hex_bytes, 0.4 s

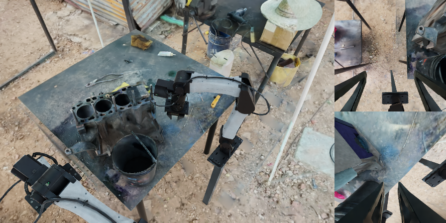R 34 870 667, -8 99 8, 99 9 -10, 31. L -355 743 285, -35 88 31, 66 0 75, 98. Camera 1052, 0 78 63, 100 0 0

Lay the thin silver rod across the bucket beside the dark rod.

B699E2B5E70874CAB5A21800800800800800800000
